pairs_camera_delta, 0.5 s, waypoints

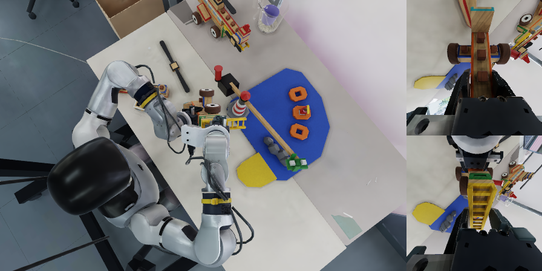R 45 -31 656, 11 -38 92, 0 -92 -39, 31. L -11 -73 770, 53 -31 79, 2 -93 -37, 31. Camera 900, 0 -19 -98

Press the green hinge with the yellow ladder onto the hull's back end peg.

R: position x=-1 y=+2 z=+9 rotation rx=-1.2 ry=+1.4 rz=+1.4 grip=-31 | L: position x=+0 y=+0 z=+0 rotation rx=+0.0 ry=-0.1 rz=-0.1 grip=-31
